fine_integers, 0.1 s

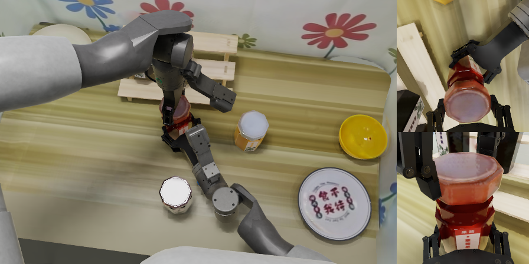R 442 137 42, 80 55 -24, 57 -82 0, 71. L 448 139 140, 0 0 -100, -98 20 0, 70. Camera 125 44 892, 34 4 -94, 12 -99 0
44240,13695,4235,-21224,-6604,-16595,7076,44815,13949,13986,19887,-24260,-2,7010

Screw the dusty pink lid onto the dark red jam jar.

44216,13722,4233,-21227,-6603,-16587,5812,44831,13752,13205,19854,-24282,-2,5746
